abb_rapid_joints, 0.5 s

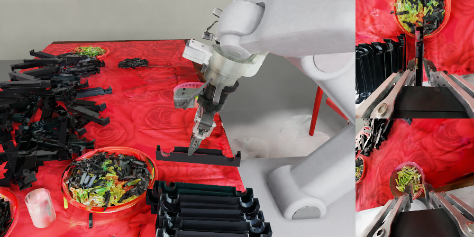R joints -149 30 58 119 85 -4 5, 209 -381 111, 53 19 -83, -18 -93 -33, 29. L joints 19 -18 50 -128 -107 30 -53, 321 226 147, 30 -9 -95, -20 -98 3, 22. Camera 385 783 551, -5 -87 -50, -100 6 0
T_ROB_R: MoveAbsJ [-148.9,30.5,58.4,119.3,84.7,-4.2,4.6], vmax, fine, tool0;
T_ROB_R: g_MoveTo 28.7;
T_ROB_L: MoveAbsJ [19.2,-18.4,49.7,-128.2,-106.8,30.1,-52.7], vmax, fine, tool0;
T_ROB_L: g_MoveTo 21.7;

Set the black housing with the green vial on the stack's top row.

T_ROB_R: MoveAbsJ [-147.3,30.8,56.6,116.2,83.7,-3.8,3.3], vmax, fine, tool0;
T_ROB_R: g_MoveTo 28.8;
T_ROB_L: MoveAbsJ [19.6,-14.8,49.9,-128.9,-104.6,31.0,-50.3], vmax, fine, tool0;
T_ROB_L: g_MoveTo 0.0;
